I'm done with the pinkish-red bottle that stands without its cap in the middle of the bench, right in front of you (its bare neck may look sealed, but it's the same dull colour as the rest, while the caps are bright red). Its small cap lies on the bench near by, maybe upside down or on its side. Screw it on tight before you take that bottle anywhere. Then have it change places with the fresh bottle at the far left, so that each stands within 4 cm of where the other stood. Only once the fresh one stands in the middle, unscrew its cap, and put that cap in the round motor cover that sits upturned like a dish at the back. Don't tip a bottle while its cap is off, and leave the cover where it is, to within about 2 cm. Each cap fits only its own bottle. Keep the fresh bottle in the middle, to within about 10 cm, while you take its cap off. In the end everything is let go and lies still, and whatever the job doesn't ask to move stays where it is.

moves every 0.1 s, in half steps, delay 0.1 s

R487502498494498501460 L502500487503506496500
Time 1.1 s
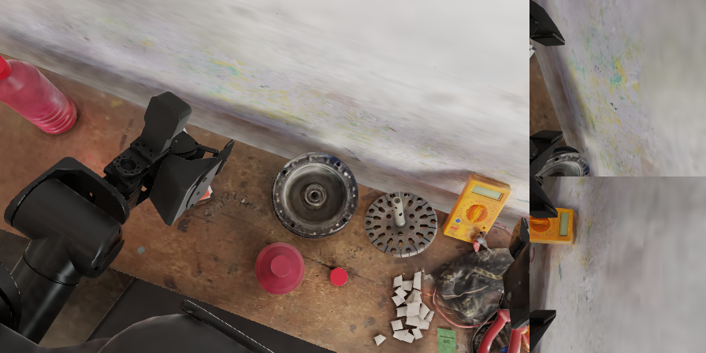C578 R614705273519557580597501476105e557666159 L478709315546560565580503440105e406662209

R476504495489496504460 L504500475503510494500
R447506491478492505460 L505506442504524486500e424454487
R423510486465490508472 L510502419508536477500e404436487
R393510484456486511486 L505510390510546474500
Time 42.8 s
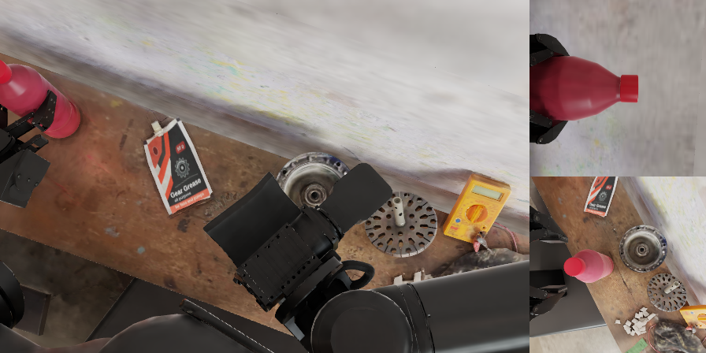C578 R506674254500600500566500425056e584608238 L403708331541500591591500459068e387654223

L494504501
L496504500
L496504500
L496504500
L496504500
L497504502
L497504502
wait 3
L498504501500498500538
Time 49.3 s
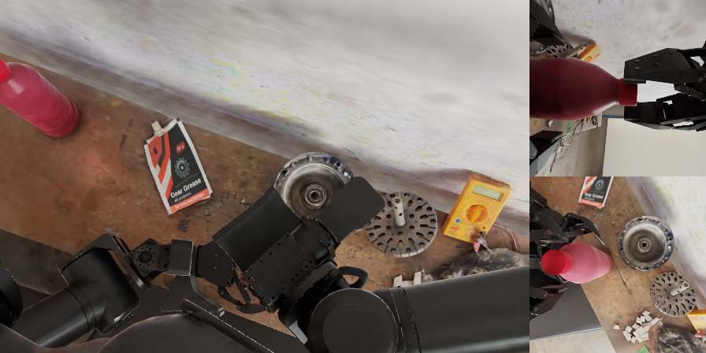C578 R507687253500600500566500425056e584613237 L513708254600500494494500400105e402663217

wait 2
R500500500500500500460 L498500501500500500460
R500500500500500500460 L498500501500500500460
R500500500500500500460 L500500500500500500460
R500500500500500500471 L500498500500500500460
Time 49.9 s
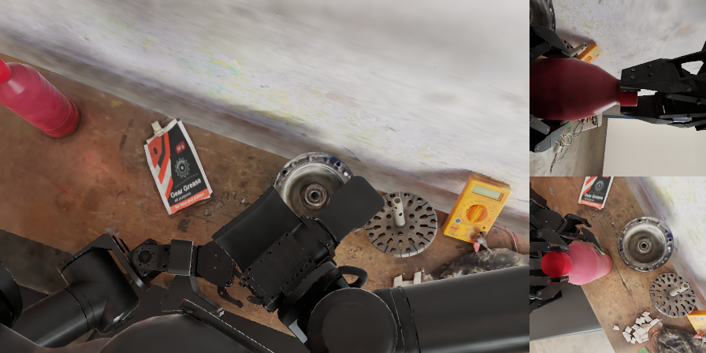C578 R507687254500600500566500425031e584613237 L513708254600500494494500400071e402663217

R500500500500500500471 L501498502500500500460
R500500500500500500471 L501498502500500500460
L503498501500500500460
L503498501500500500460
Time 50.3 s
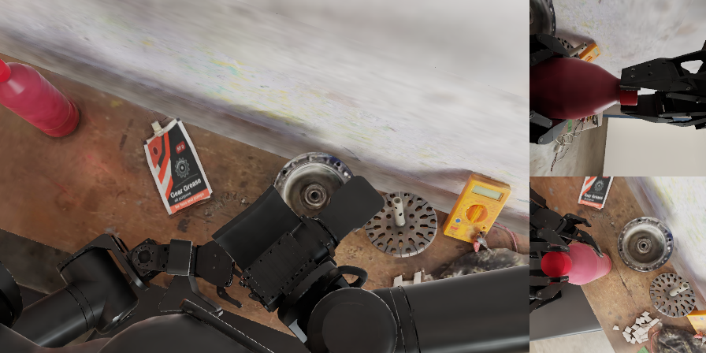C578 R507687254500600500566500425031e584613237 L512708254600500494494500400068e402663217

hold
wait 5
R500500500500492500490
R500500500500484500490
R500500500500470500490
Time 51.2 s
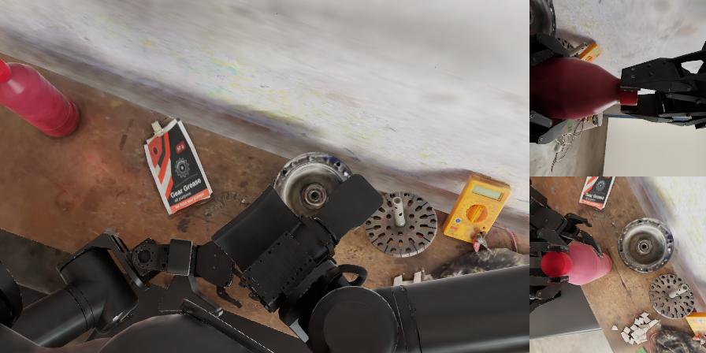C578 R507687254500600500570500429031e584611237 L512708254600500494494500400067e402663217

R500500500500460500490
R500498500500454500490 Le492500514
R501498502500450500490 Le490498515
R503498501500450500490e509478495
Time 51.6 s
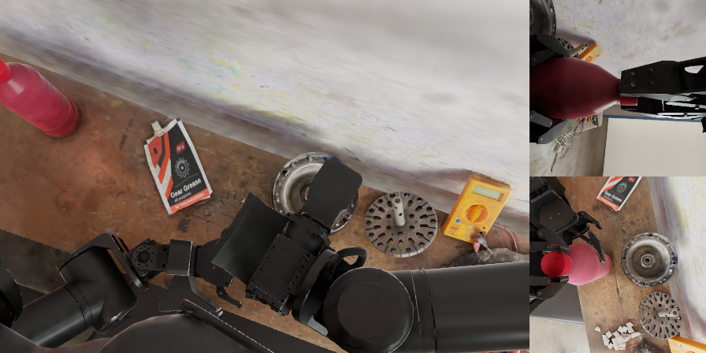C578 R507687253500600500590500456031e587606236 L512708254600500494494500400067e401663218

R503498501500450500490e505480497
R501498502500450500490
R501498502500448500490
R499500503502448499490
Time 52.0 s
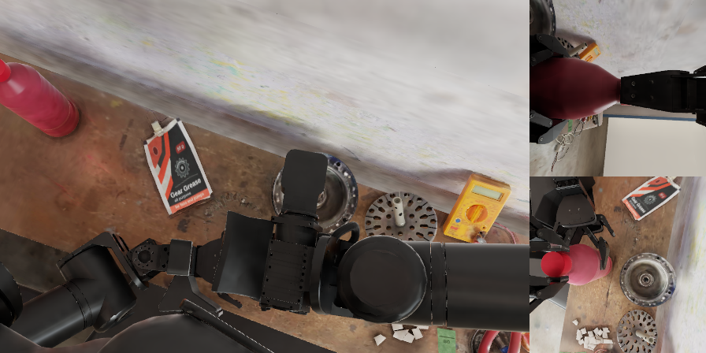C578 R507687253500600500600500492031e587601236 L512708254600500494494500400067e400663219

R499498503502448499490
R499496503500448500490
R499496503500450500490e484494513
R499494503500452500490e486502512 Le494500510
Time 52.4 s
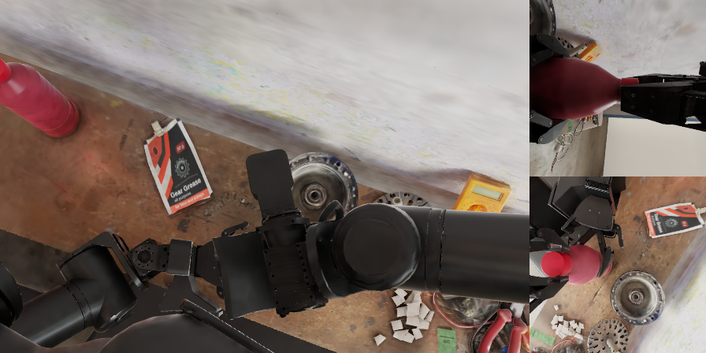C578 R508687253501600500595499530031e583596239 L512708254600500494494500400067e400663219

R497494502498454501490 Le494500510
R497494502500456500490
R497492502501456502490
R497488502501464502490e487502510
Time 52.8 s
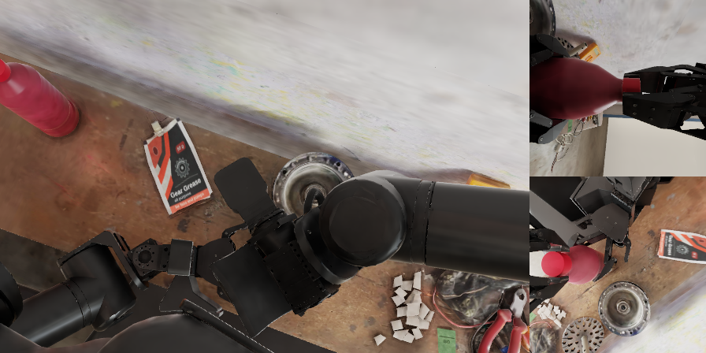C578 R508686253500600500580500560031e580595242 L513708254600500494494500400067e400663220

R497482502500470500490e491506508
R494478501500478500490
R494474501501484502490
R494478501501492502490
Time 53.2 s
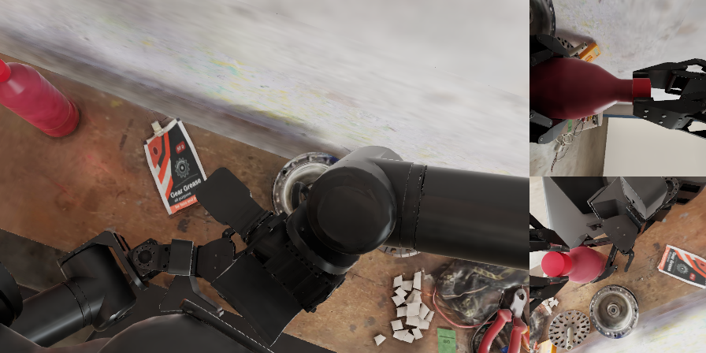C578 R507682253500600499568500573031e578595243 L513708254600500494494500400067e400663220

R497482504
R499490503e503506498
R499494503e503510498
hold
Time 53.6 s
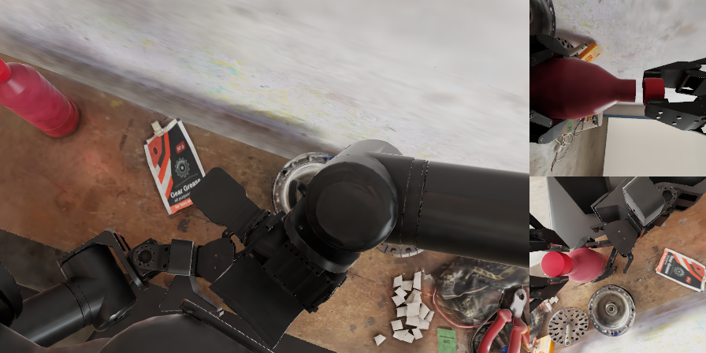C578 R507681253501600500567500574031e578594243 L513708254600500494494500400067e400663220

hold
hold
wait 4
R508500509 L500500500500500500539
R516500521500496500490 L500500500500500500539
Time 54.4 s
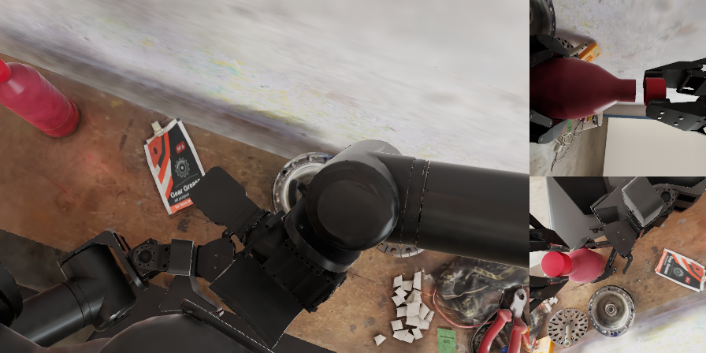C578 R508680254500600500567500574031e578594243 L513708254600500494494500400071e400663220

R535496549500492500490 L500502500500500500533
R548494569500490500490 L499506498499500503515
R561500592503490501490 L499506498
R566508598501488502490 L498506497
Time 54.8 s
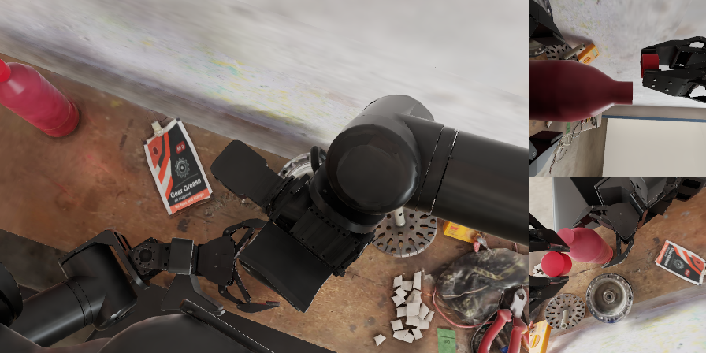C578 R517680267501600500560499580031e579598242 L513707254600500494494500400106e400663220

R556534583499492503490 L484508495
R539556565499494503490 L471506498
R520590537497496504490e494548497 L447508500
R511612524e489530501 L433506499
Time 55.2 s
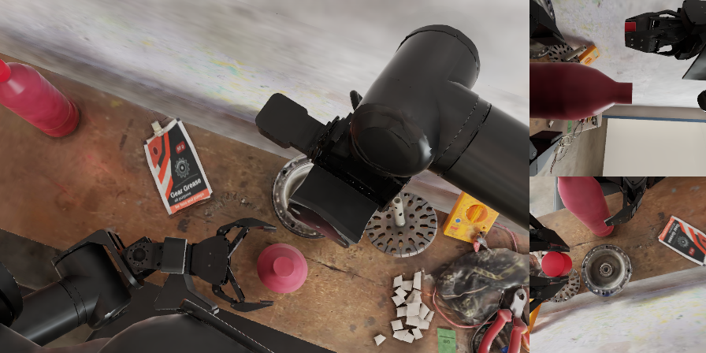C578 R527691283499600501557499582031e579609242 L508707255600499494494501400105e397661220

R513634507 L424510499
R511642499 L424510499
R504630491 L427510500
R503616489 L428510499
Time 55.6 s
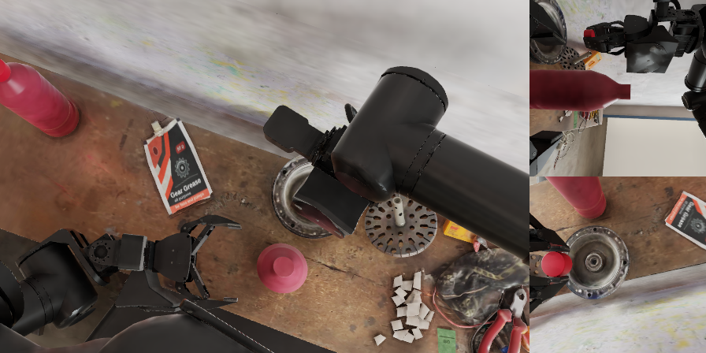C578 R529717285500600501556499583031e576617242 L493707256600499494494501400105e390657221

R501588493 L446508498
R500568491 L463510495
R499544494 L483506494
R499530494 L493508495
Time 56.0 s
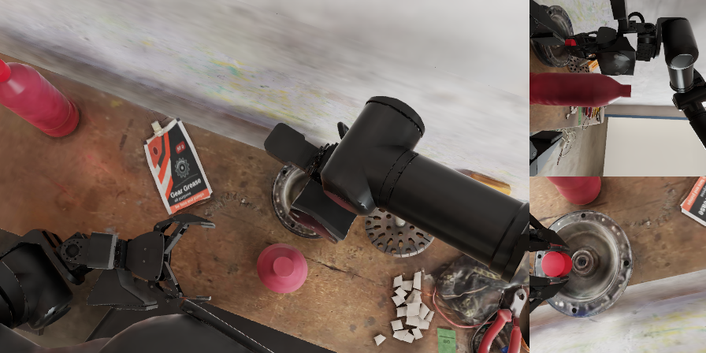C578 R529731284500600500556500583031e572625241 L486707256600500494494501400105e387654222

R499514498 L495506496
R497504499e497514495 L495506496
Re500512496 L498506497
R494500497 L498506497
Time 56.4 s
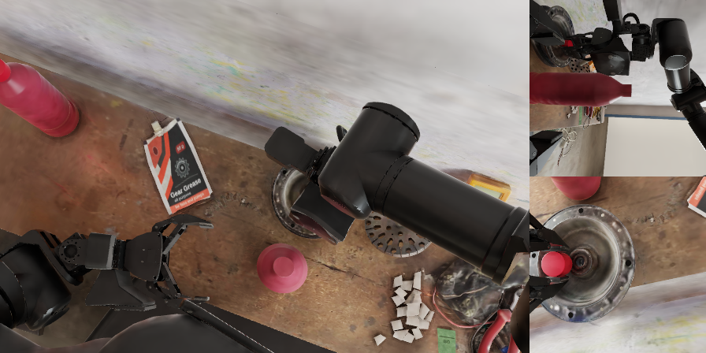C578 R530732284500600500556499583031e571627241 L486707256600500494494501400105e386654222

R496500497 L497506495
L497506495
L498506497
L498506497
L498506497
L497506495
L497506495
L498504497
L498504497
L498504497
L498504497
L498504497
L498502497
L498502497
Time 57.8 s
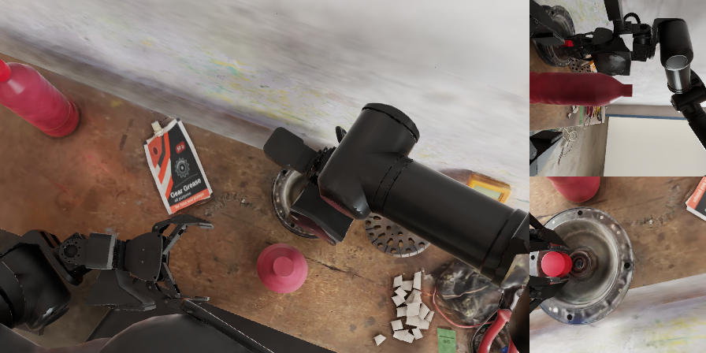C578 R529732284500600500556500583031e571627240 L485708256600500494494500400105e386654222

hold
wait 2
R500500500500498500514
R500500500500498500512
R500500500500500500509
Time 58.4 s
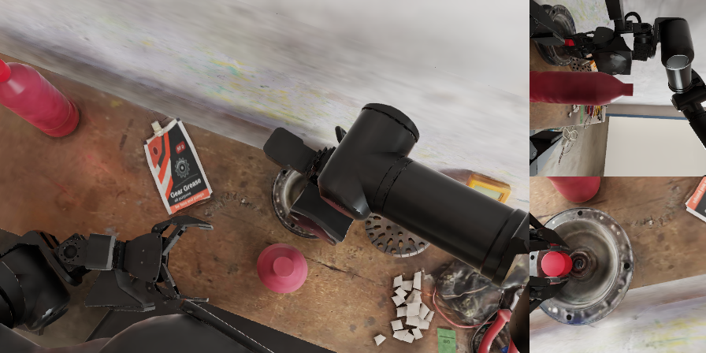C578 R529732284500600500555500583039e571627240 L485708255600501494494500400105e386654222

hold
hold
hold
hold
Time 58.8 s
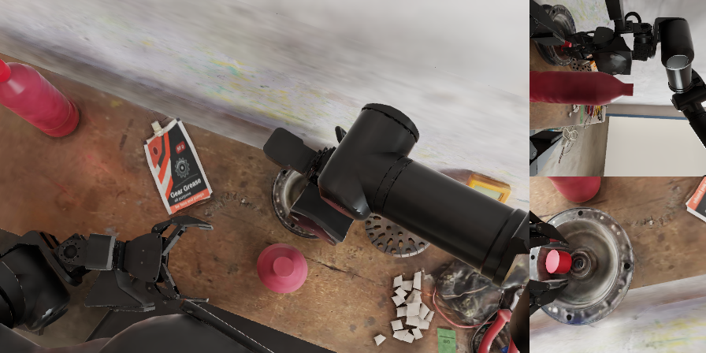C578 R529732284500600500555500583041e571627241 L485708255600501494494500400105e386654222

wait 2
R500488500
R500476500
R501446502
R502422503
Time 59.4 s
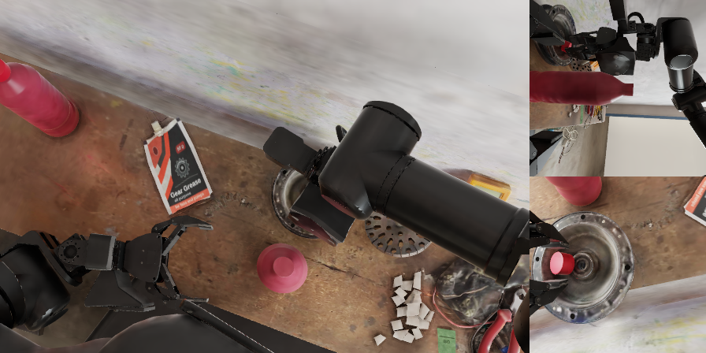C578 R529728283500600499556501583041e573624241 L485708255600501494494500400105e386654222

R500418509
R500422509
R498444505
R499464507
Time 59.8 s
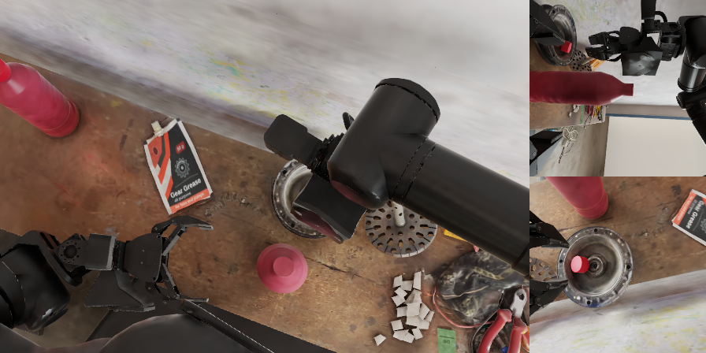C578 R529713284500600500556500583041e576619241 L485708255600501494494500400105e386654222

R501484502
R503494501e500488504
Re498490505
hold
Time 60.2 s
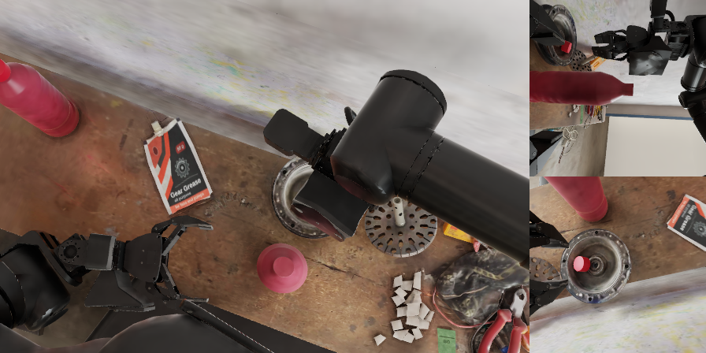C578 R529711284499600500556500583041e577617241 L485708255600501494494500400105e386654222

hold
hold
hold
hold
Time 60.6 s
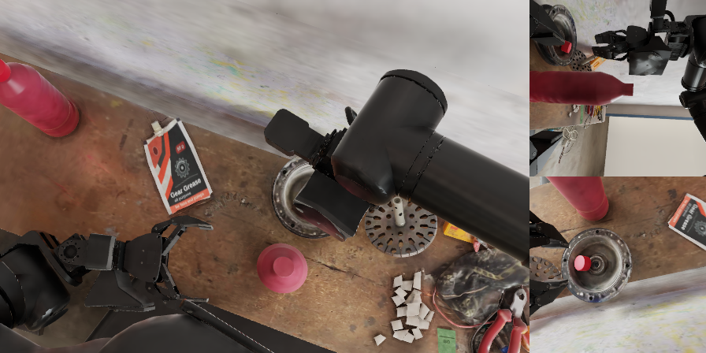C578 R529711284500600500555500583041e577616241 L485708255600501494494500400105e386654222

hold
hold
hold
hold
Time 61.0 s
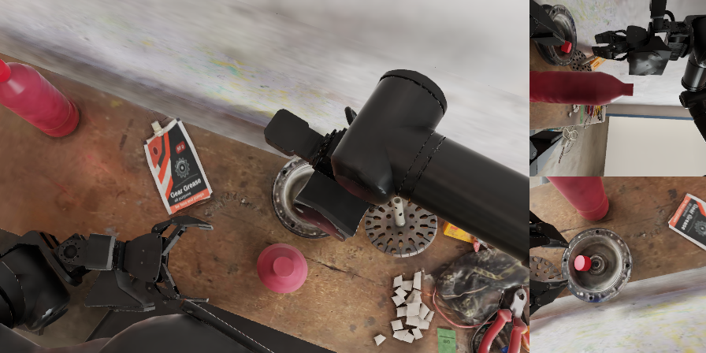C578 R529711284500600500555500583041e577616241 L485708255600501494494500400105e386654222

hold
hold
hold
hold
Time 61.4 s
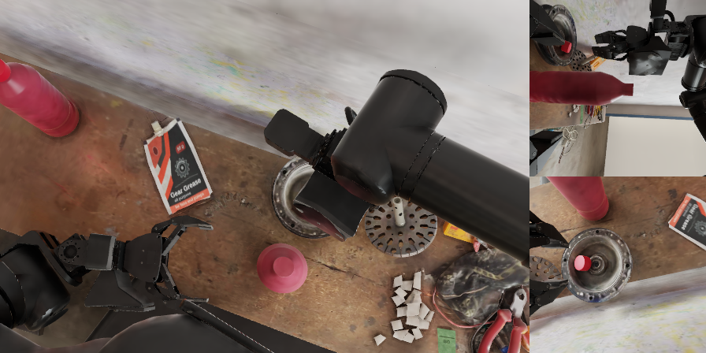C578 R529711284500600500555500583041e577616241 L485708255600501494494500400105e386654222

done
